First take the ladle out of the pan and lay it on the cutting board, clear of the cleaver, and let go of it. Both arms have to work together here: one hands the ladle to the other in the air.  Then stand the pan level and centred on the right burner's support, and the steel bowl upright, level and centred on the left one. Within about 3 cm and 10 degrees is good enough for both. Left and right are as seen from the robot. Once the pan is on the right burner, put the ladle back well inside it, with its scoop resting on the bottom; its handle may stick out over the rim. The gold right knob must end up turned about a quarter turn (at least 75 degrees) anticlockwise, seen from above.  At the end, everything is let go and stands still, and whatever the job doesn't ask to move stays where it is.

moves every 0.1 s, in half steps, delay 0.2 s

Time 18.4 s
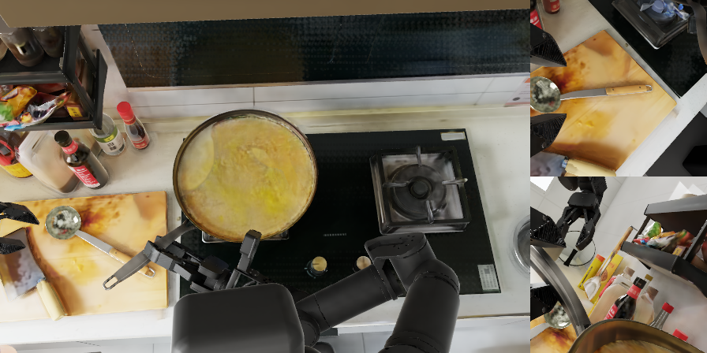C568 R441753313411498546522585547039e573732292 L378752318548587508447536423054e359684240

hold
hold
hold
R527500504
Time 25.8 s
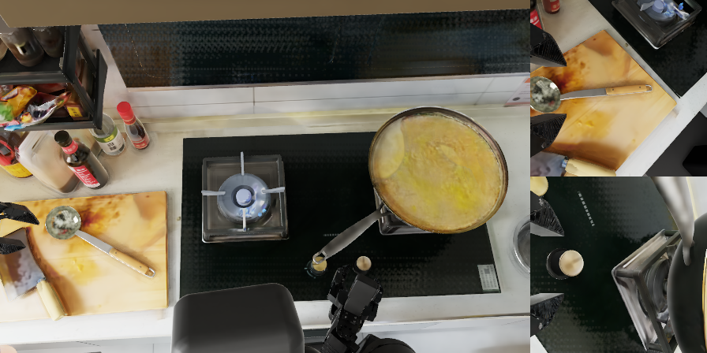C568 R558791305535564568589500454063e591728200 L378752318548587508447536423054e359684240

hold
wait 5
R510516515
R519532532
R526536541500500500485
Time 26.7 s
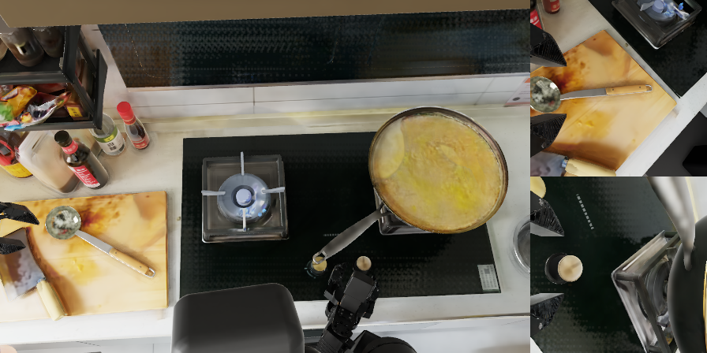C568 R557793306535565568589500454063e589731202 L378752318548587508447536423054e359684240

R524534541500500500485
R516518526502500500473e489514506
R508504511502500500480e490506497
R502500500500502500486
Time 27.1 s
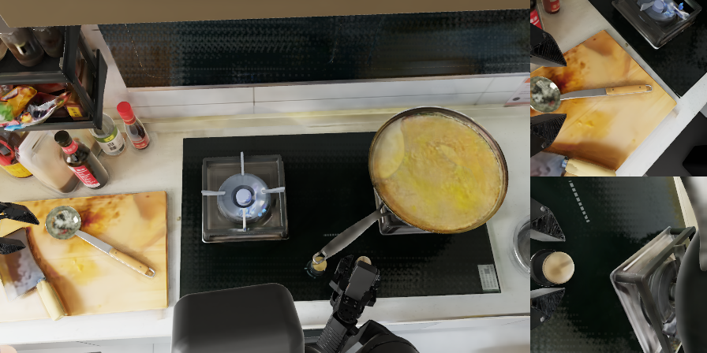C568 R561799312535565568589500454050e589734205 L378752318548587508447536423054e359684240

R502500498500502500495
R504500497
R504500497
R504500497
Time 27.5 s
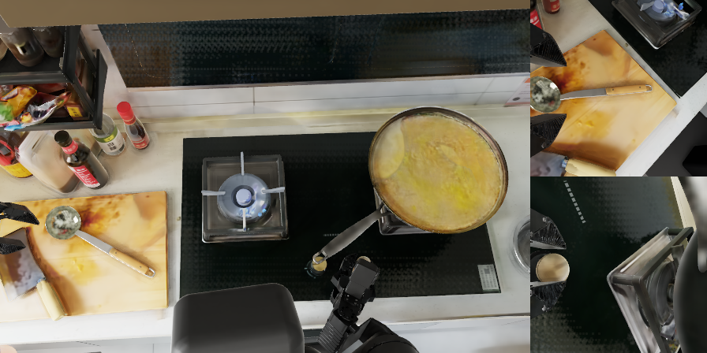C568 R561799313535564568589501454036e589734205 L378752318548587508447536423054e359684240

R502500498500486498500
R502500498500472498500
R502502498498460500500
R502502498498454500500
R502500498500452498500
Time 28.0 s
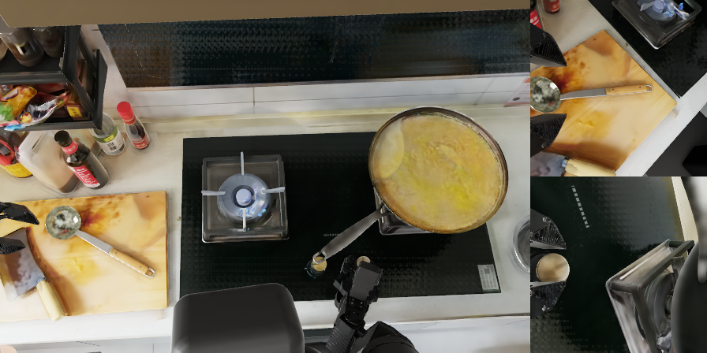C568 R561799313522564573595501470036e596727206 L378752318548587508447536423054e359684240

R501500496500452498500e558422522
R501500496500452498500e550424525
R501502496500452498500
R501502496498454498500
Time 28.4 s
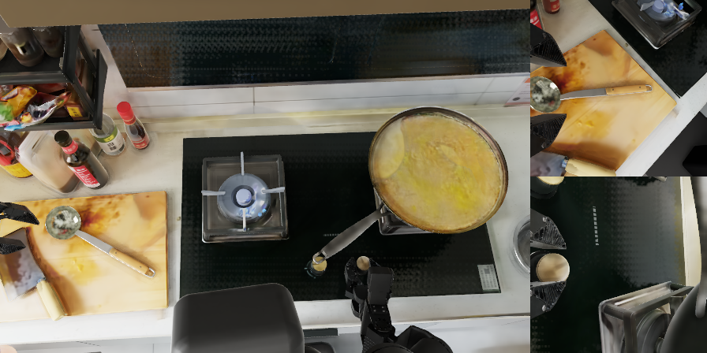C568 R560799313499564577600501500036e608713210 L378752318548587508447536423054e359684240

R501502496498454498500
R501502496500452498500
R501502496500452498500e515464518
R503502495500454498500e508476515
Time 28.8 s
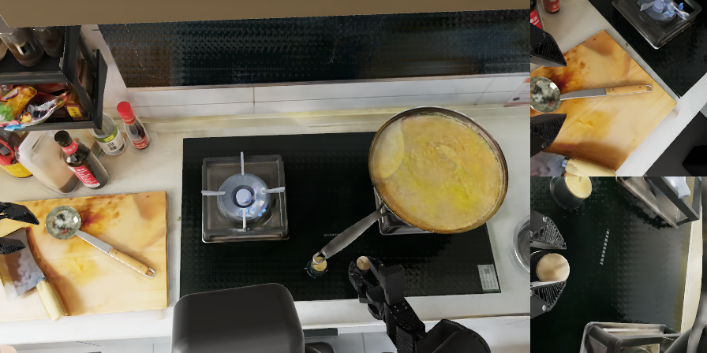C568 R559799313474564572594501534036e616700218 L378752318548587508447536423054e359684240

R503500495500454498500
R501502496500454500500
R502502498500454500500
R502502498500452498500
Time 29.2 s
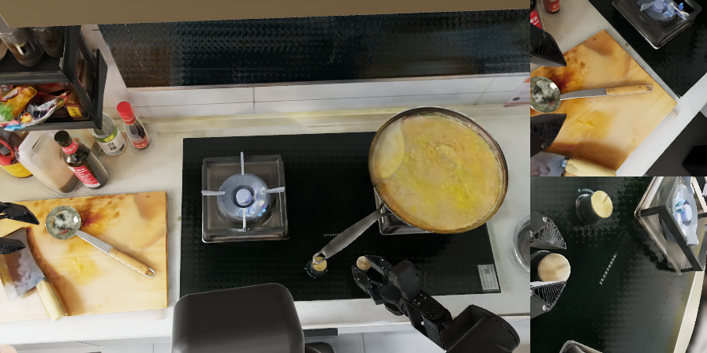C568 R559799313449564557574500567036e619695224 L378752318548587508447536423054e359684240

R502502498500452498500
R500502498498460500500
R500502498498466500500
R500502498500480498521
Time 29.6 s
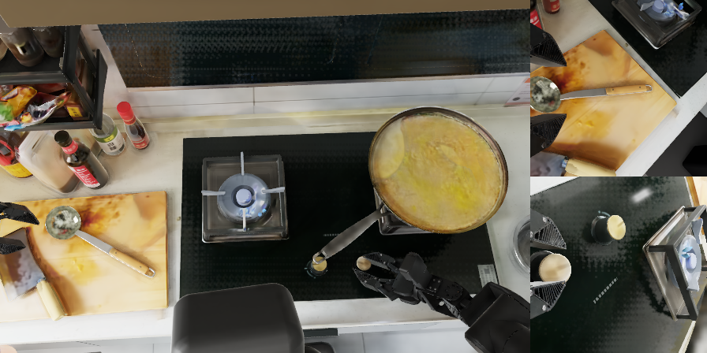C568 R559799312433564538549500587036e620693233 L378752318548587508447536423054e359684240

R500502500500494498521
R500500500500500500516
R498498500500500502506
hold
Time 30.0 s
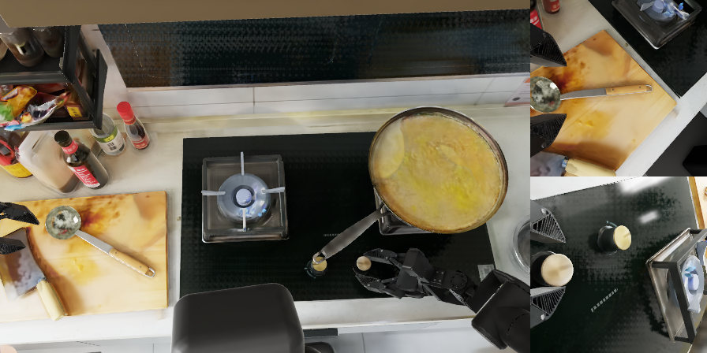C568 R559800312431565532542500591052e621693238 L378752318548587508447536423054e359684240

hold
hold
hold
hold
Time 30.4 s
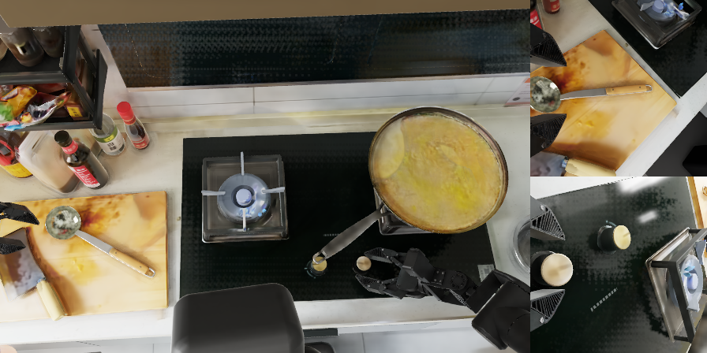C568 R559799312430564532542500591055e620693235 L378752318548587508447536423054e359684240

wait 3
R521482489
R542462480
R574454481501514494500
R593454485500526488500
R618462489500538486500
R635470495500546486500
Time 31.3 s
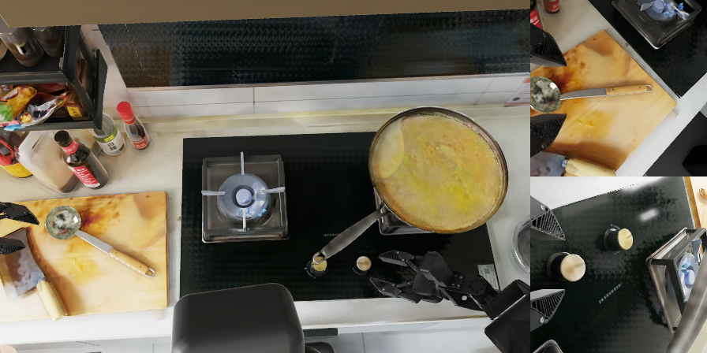C568 R569792308433566535546499589055e618692223 L378752318548587508447536423054e359684240

R643478498500548488500e462496419
R641482498501548490500e464506434
R644482504499548480500
R646484503497544468500
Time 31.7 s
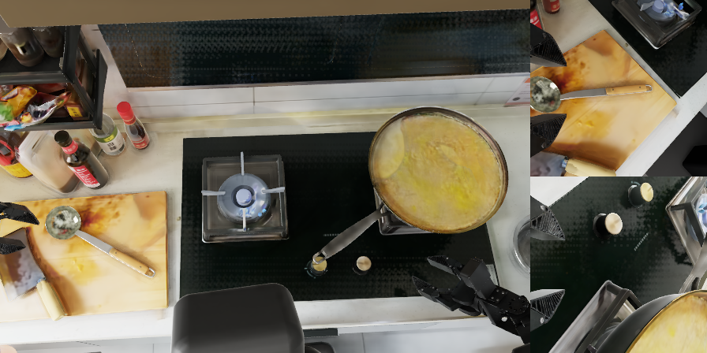C568 R595787307453571552571495571055e612689205 L378752318548587508447536423054e359684240

R639482500494538460500
R641486498492538457500
R636486503492536457500e500508502
R632488503490534457500e508522515
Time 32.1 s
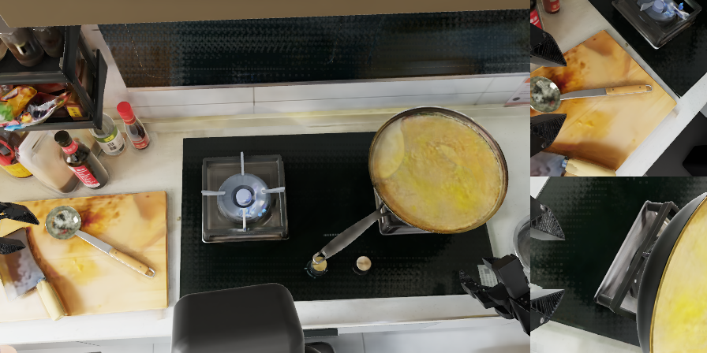C568 R629785308495580559587474542055e609688200 L378752318548587508447536423054e359684240

R601490514495528466500
R571496518499520476500
R534502509498510488500
R508502503
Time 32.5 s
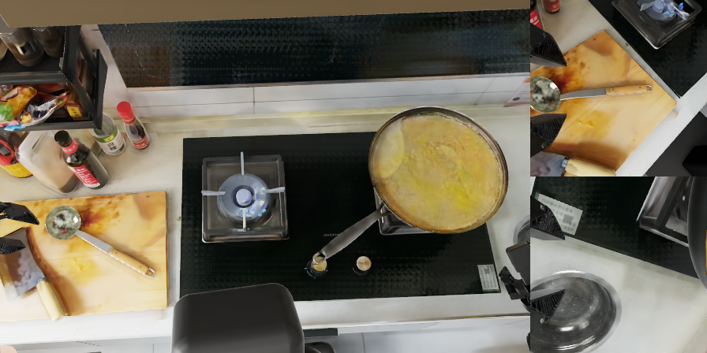C568 R651784309527580553585454526055e611690203 L378752318548587508447536423054e359684240

hold
hold
hold
R502518512
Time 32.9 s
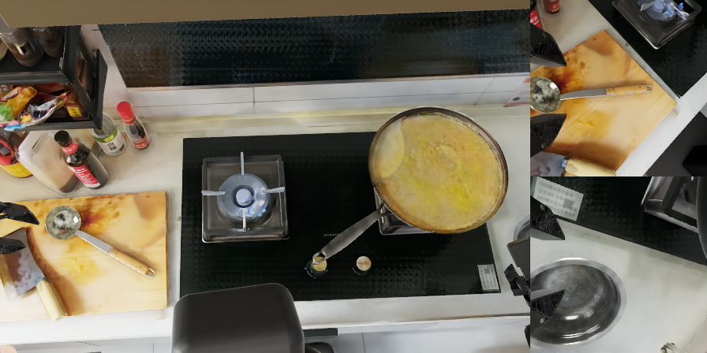C568 R652784309529580552585453525055e612692206 L378752318548587508447536423054e359684240

R505534521
R506544529500500500485
R507546531500500500485
R505544532500500502488
R506540527500500500495
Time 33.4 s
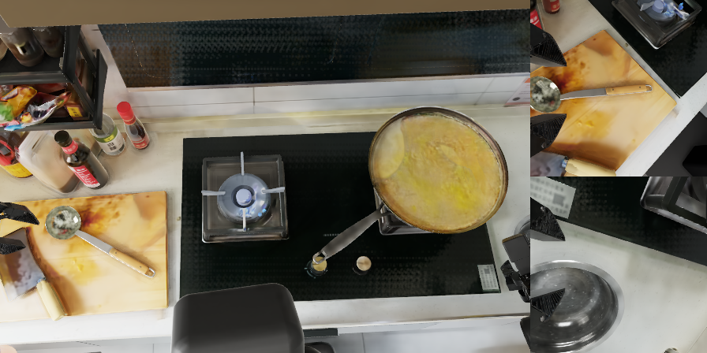C568 R653791313529580552585453525049e614694210 L378752318548587508447536423054e359684240

R504522516500500500460
R501508506500500500460
R502500500500500500469
R500500500500500500488
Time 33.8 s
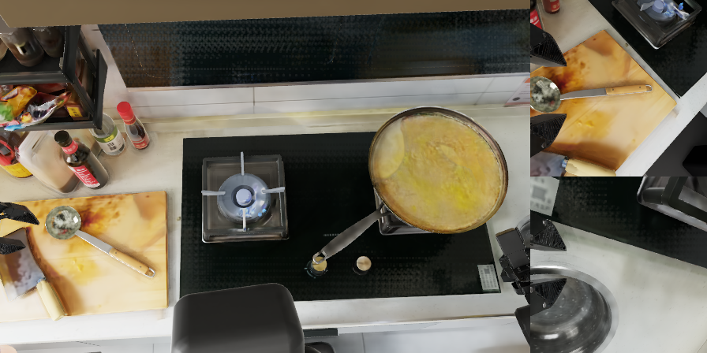C568 R654797318529580552585453525013e616696216 L378752318548587508447536423054e359684240

R500500500500500500488
R502500500500500500488
R493472497
R487444496
R486426498
R486428498
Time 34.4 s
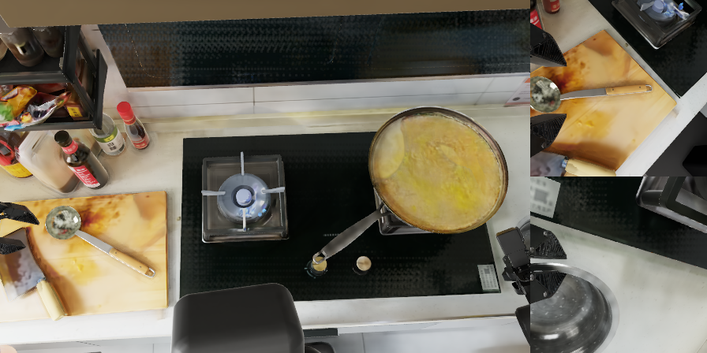C568 R652792317529581551585454525014e616695214 L378752318548587508447536423054e359684240

R494456499e491498479
R500482500e495506491
R502496500
hold
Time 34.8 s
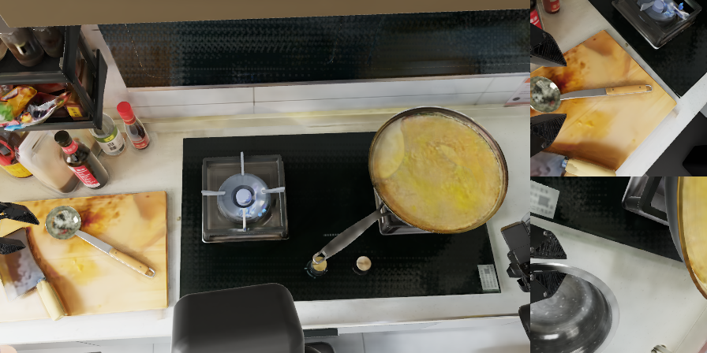C568 R651783317529581552585454525014e614694210 L378752318548587508447536423054e359684240

hold
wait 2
R490472497502496498490
R479446495502492498490
R449418485503494493490
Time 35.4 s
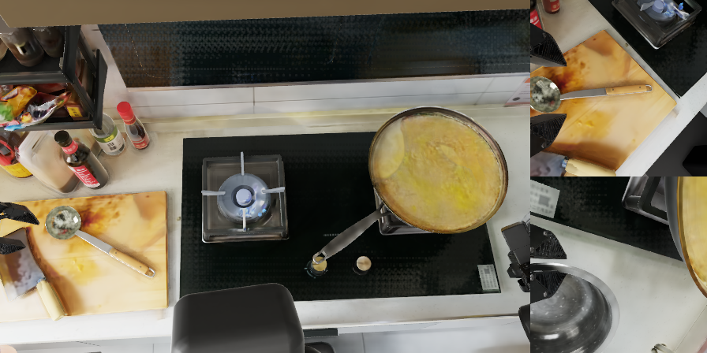C568 R650782317529580552585453525014e613694209 L378752318548587508447536423054e359684240

R428404476505498491490
R406398479505488491490
R407398483503478490490
R400408490497466492490
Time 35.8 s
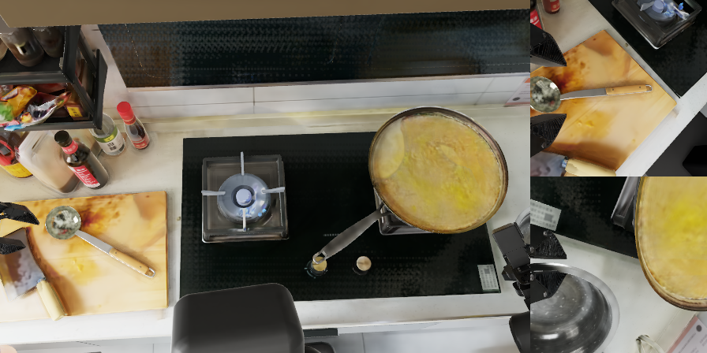C568 R639767313530578555582450528014e609690200 L378752318548587508447536423054e359684240

R393416497495458493490e473452466
R384432507493450495490e481454479
R377448514493446497490
R374468520492446497490
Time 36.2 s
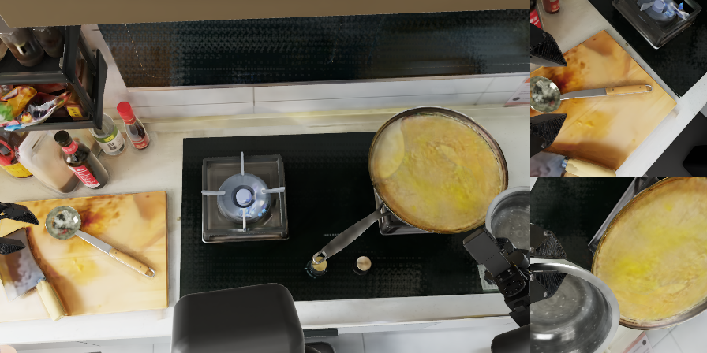C568 R616749312518578560570447549014e604682193 L378752318548587508447536423054e359684240

R370482523492446499490
R363494528494446501490
R365502527494450501490
R363510528494452503490
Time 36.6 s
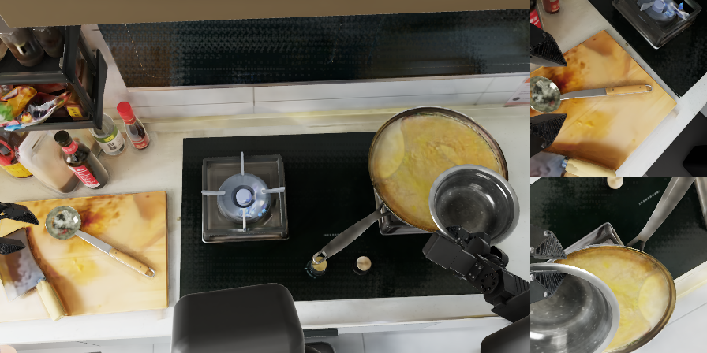C568 R587743317493581558542450576014e607676199 L378752318548587508447536423054e359684240

R363514530494454503490
R363522528494456503490
R363526528496458503490
R365530527497460505490
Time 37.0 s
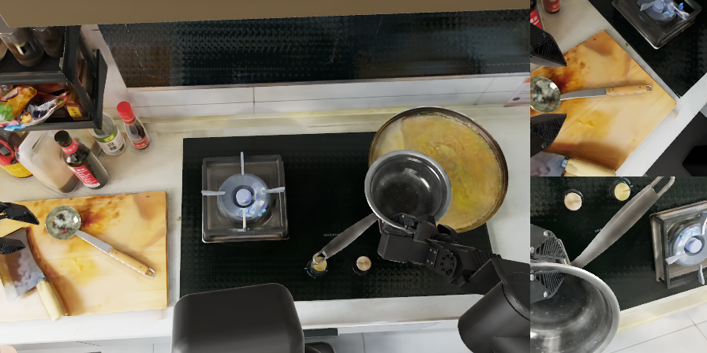C568 R559745323474583549516454587014e617677219 L378752318548587508447536423054e359684240

R366534525495462505490
R366538525494464503490
R366540525496466503490
R368544525497468505490
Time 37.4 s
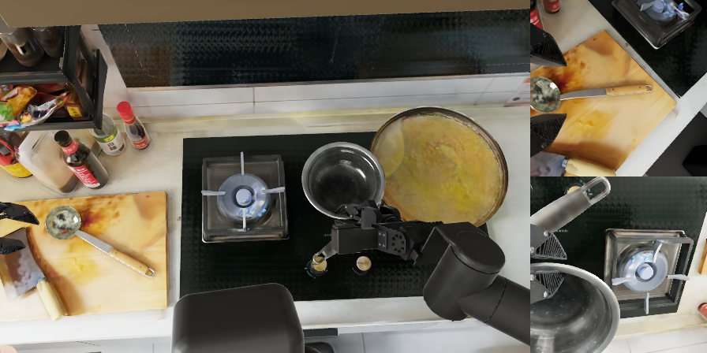C568 R536750328462583540496456590014e621682245 L378752318548587508447536423054e359684240

R370548525497468505490
R372552522497470505490
R374556520497472505490
R403556514496480503490e436526588
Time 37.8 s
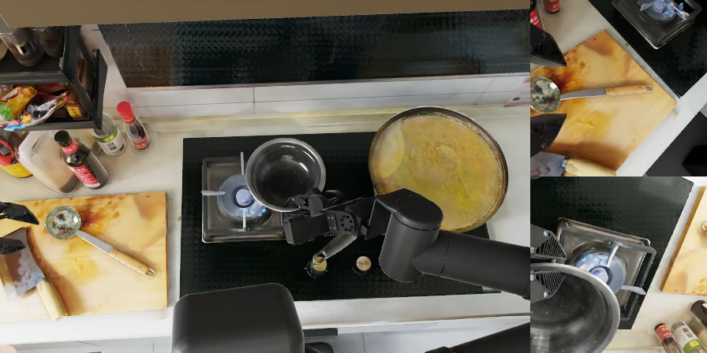C568 R506760335451582528475456586014e612690276 L378752318548587508447536423054e359684240

R432556508496488501490e450520560
R468552505498494500490
R488550502
R501554496
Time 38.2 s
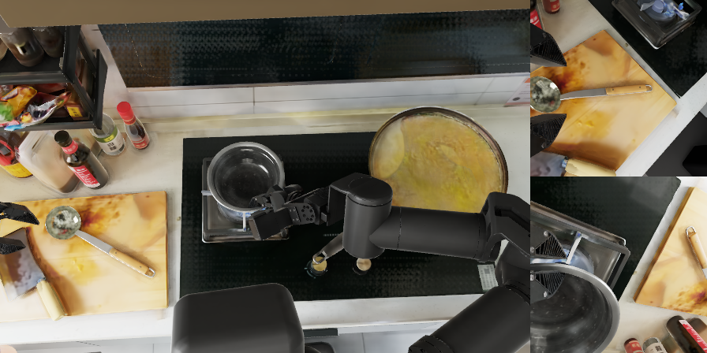C568 R492769338447582522468456584014e603695290 L378752318548587508447536423054e359684240

R499552494
R499532494
R499514494
R497504496
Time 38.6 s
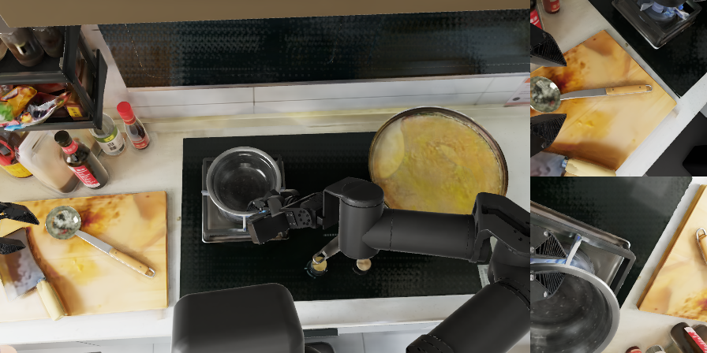C568 R492778338447582522468456584014e601698291 L378752318548587508447536423054e359684240

R497504496
R499504496
R499504496
R499504496
R499502496
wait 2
R500502498500500500530
R500502498500500500530
R500500500500500500526
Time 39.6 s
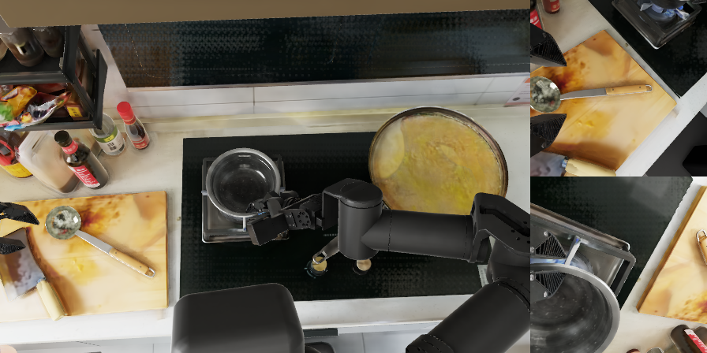C568 R492779338447582521467457584016e601699291 L378752318548587508447536423054e359684240

R500498502500500500511
hold
R501496504
R500496502
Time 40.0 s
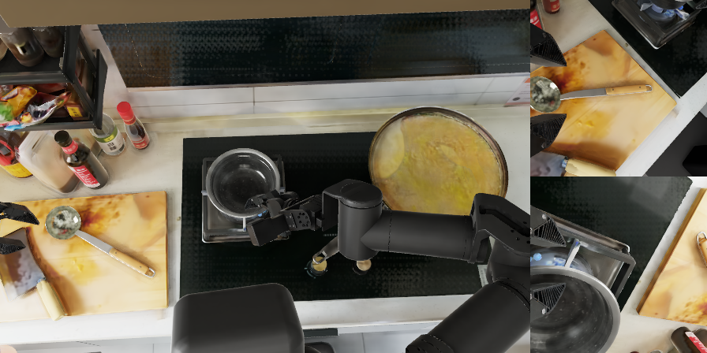C568 R492779337447582521467457584042e602698290 L378752318548587508447536423054e359684240

R500498502
R516474496
R533450489
R530436486503504504500
R517434479503506506500
R455472466504518516500
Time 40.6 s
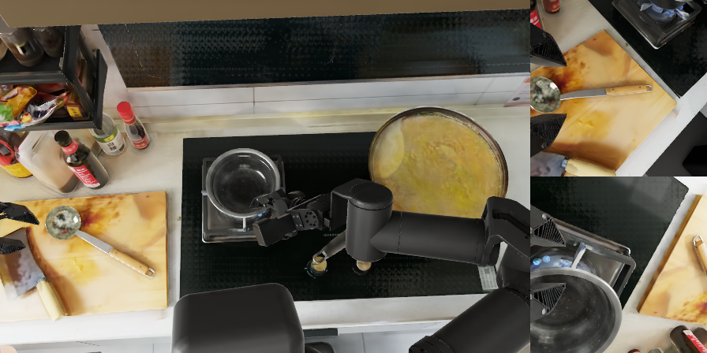C568 R496772335446582521468457585042e603697288 L378752318548587508447536423054e359684240

R397506458509528523500
R367534430507524521515
R363536431509524519515
R363534433490526528511
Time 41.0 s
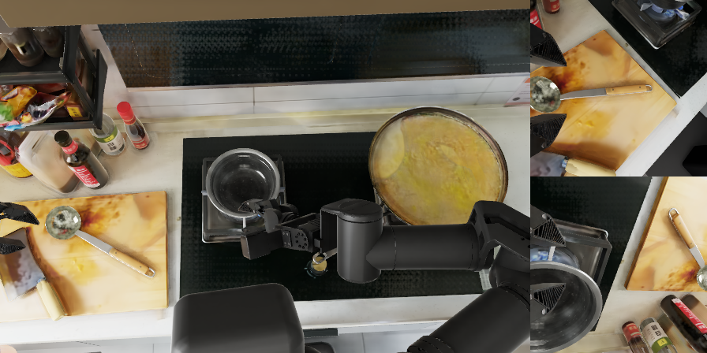C568 R485769331442574535487449585043e600702290 L378752318548587508447536423054e359684240

R363534431467524539500
R372536450460528544500
R372540450458528548500
R376548449460530548500
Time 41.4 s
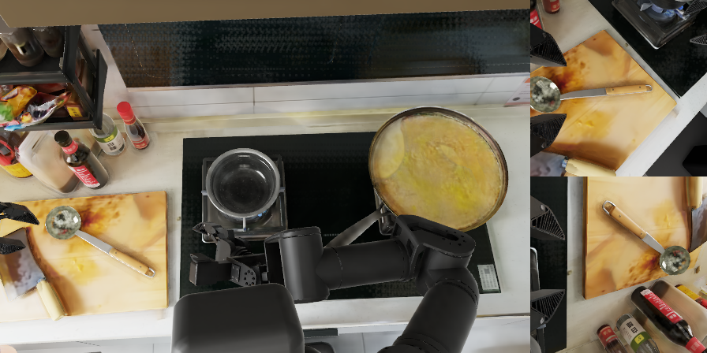C568 R454775319433562541518461590056e577731290 L378752318548587508447536423054e359684240

R380554451464530546500
R409550456471524535500
R437546467477520525500
R469528484488510514500
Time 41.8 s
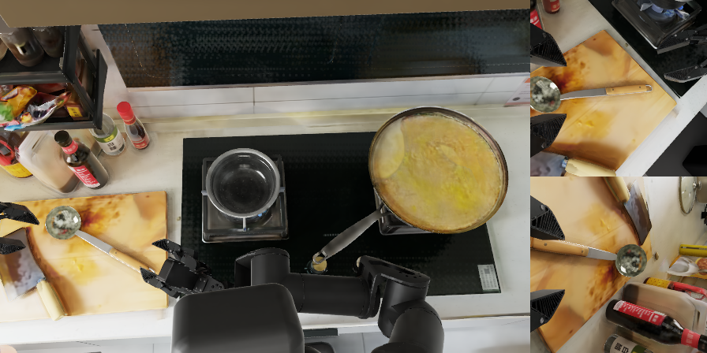C568 R432781312423549542542489590056e565747277 L378752318548587508447536423054e359684240

R490516487
hold
hold
hold
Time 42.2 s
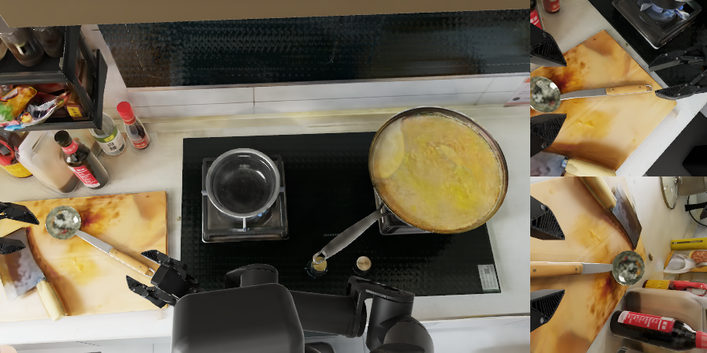C568 R426785309422545543548500588056e559752270 L378752318548587508447536423054e359684240

R494520503
R489538508
R487552506
R485554506
R484552504500500498487
R486548504500500498487
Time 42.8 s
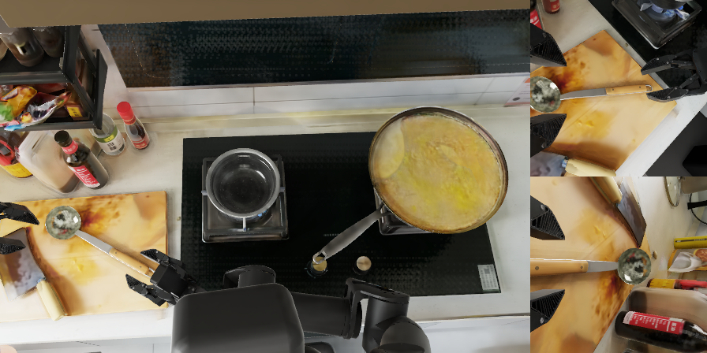C568 R424792311422545543548500588056e558752270 L378752318548587508447536423054e359684240

R492528499500500500460
R498510498500500500461
R499500496500500500471
R500500498500500500488
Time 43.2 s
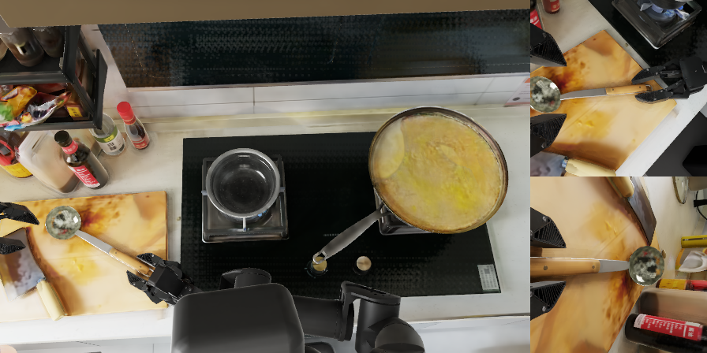C568 R422799312422545543548500587022e554753269 L378752318548587508447536423054e359684240

R500500498500500500488
R500500498500500500488
R504472497
R510444499
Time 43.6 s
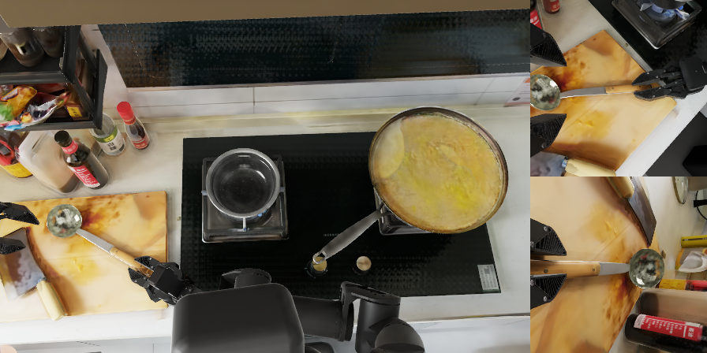C568 R422799312422545544549499587022e555753269 L378752318548587508447536423054e359684240

R511424505
R512422512e516484530
R505450509e510488525
R501478510
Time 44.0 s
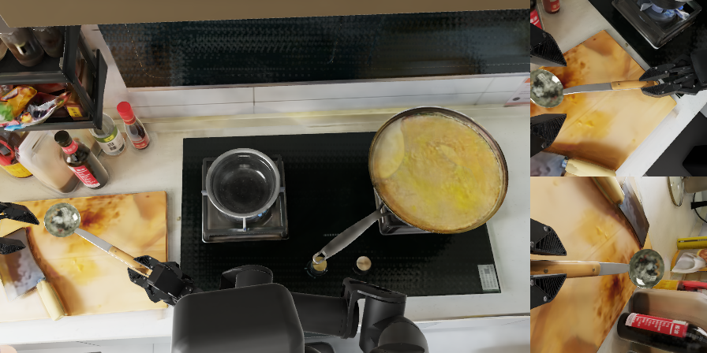C568 R424789310422546543549501587022e557752271 L378752318548587508447536423054e359684240

R501498504
R501498504
R501496504
R501496504
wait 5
R527486502498498500490
R553474505496498501490
R591460513496498501490
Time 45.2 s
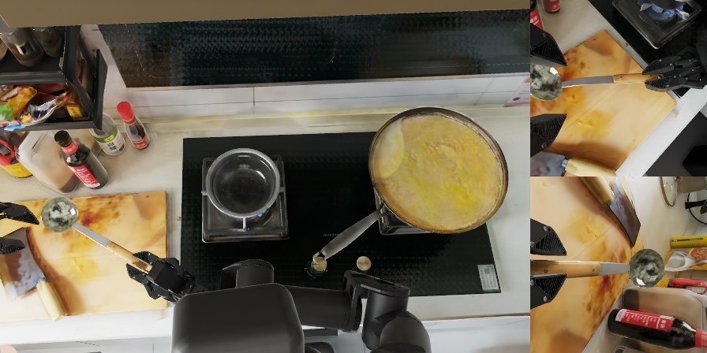C568 R425785311422545543548500588022e560750273 L378752318548587508447536423055e359684240

R615454510494498501490
R630452516494500501490
R630454516
R632454515496504501490
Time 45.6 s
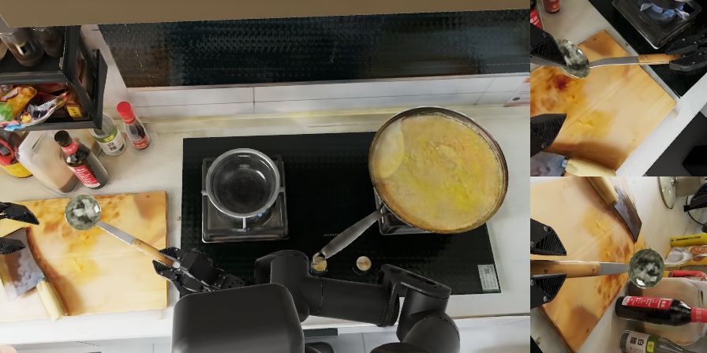C568 R447777312421547539546505589022e580742272 L378752318548587508447536423055e359684240

R631456512496506501490
R631454514498508500490
R631456514498508498490
R631456514500510498490e590354453
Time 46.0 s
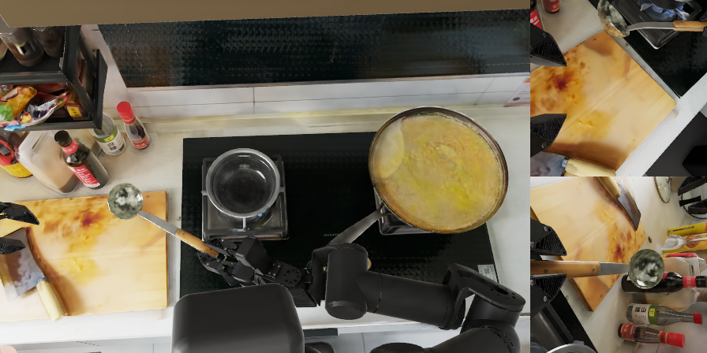C568 R470768315421547540549508587022e601726267 L378752318548587508447536423055e359684240

R632454515502512498490
R633456513501516494490
R633458513501520494490
R631458512501524494490
